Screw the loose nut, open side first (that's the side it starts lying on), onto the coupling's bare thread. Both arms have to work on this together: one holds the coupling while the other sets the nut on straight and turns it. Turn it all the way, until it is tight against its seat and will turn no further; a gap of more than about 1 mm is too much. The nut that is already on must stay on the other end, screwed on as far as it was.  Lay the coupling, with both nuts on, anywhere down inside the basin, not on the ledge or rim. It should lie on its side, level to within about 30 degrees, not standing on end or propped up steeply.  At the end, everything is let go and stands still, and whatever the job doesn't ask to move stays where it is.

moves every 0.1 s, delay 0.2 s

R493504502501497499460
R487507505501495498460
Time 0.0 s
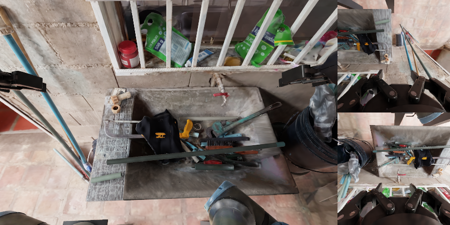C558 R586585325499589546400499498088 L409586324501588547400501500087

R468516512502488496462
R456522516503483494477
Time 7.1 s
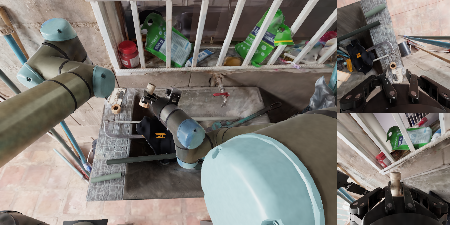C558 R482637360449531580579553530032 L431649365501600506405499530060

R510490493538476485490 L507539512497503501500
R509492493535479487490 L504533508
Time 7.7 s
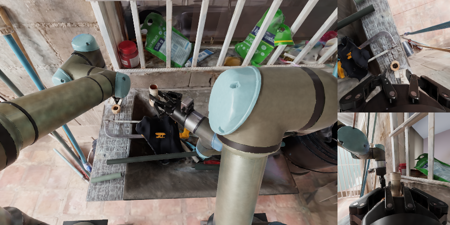C558 R487632356424501565565503576032 L434666371500600500406500535060

hold
hold
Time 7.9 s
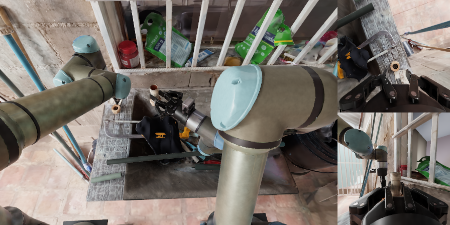C558 R487632356423500564564500577032 L434667371500600500406500535060

hold
hold
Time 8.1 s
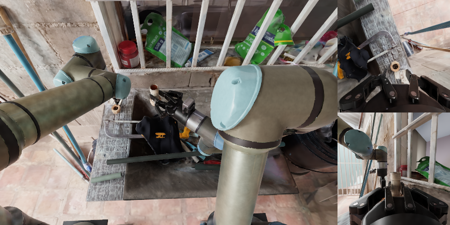C558 R487632356423500564564500577032 L434667371500600500406500535060

L500504500500497500500
L500507500500494500500
L500516500499486500500
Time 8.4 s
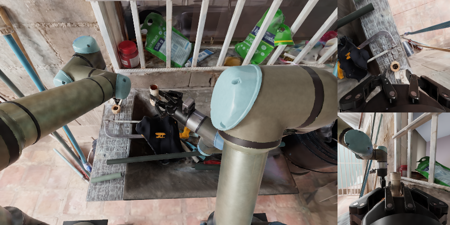C558 R487632356423500564564500577032 L434667371500600500406500534060

L501522501499480500500
L501528501500477500500
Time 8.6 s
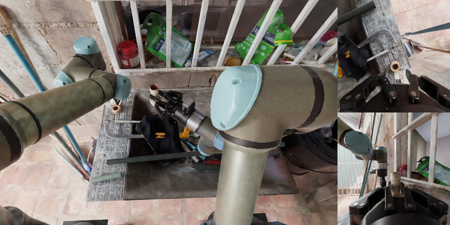C558 R487632356423500564564500577032 L434669371500600500404500528060

L501528500500479500500
L500526500500486500500
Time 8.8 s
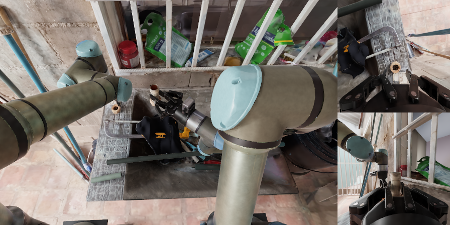C558 R487632356423500564564500577032 L434673371500600500401500517060

L500523500499491500500
L500519500
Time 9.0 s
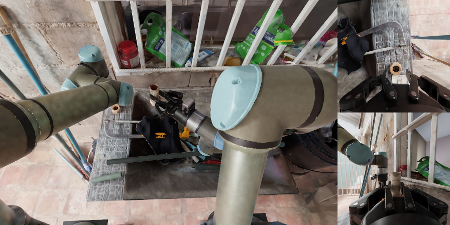C558 R487632356423500564564500577032 L434679372500600500400500502060

L500516499
L500511499
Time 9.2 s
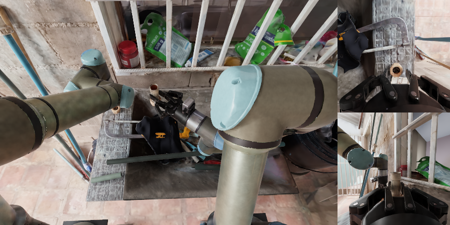C558 R487632356423500564564500577032 L434683372500600500400500500060

L500508499
L500504499
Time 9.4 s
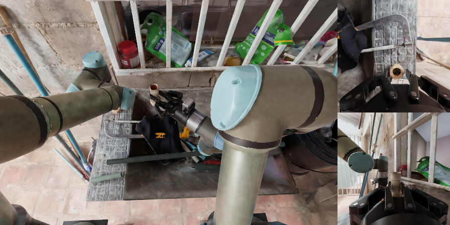C558 R487632356423500564564500577032 L434684372500600500400500500060

L500502499
hold
